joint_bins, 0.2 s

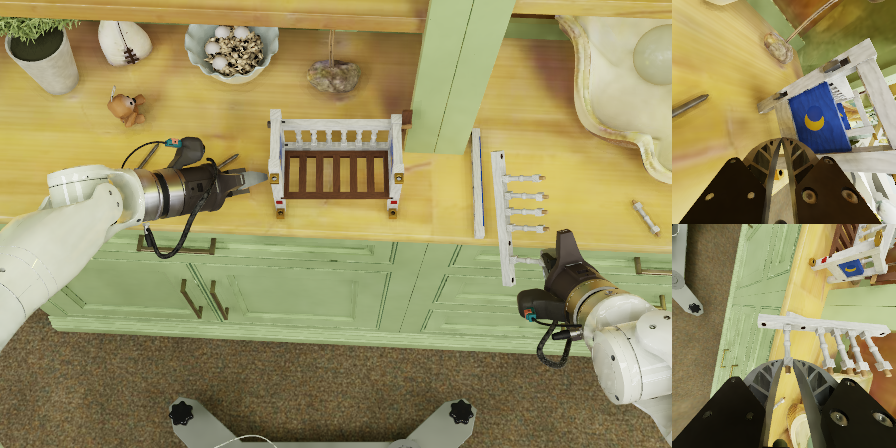R joints -73 16 49 -130 3 21 24, 422 -321 129, 62 9 -78, 75 20 63, 10. L joints 21 -49 10 -57 -119 30 -27, 596 94 53, 41 -75 -52, -23 -63 74, 0. Camera 85 -26 1048, 40 0 -92, 0 -100 0

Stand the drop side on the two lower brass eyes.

95 108 170 115 77 139 165 0 128 128 128 128 128 128 128 0
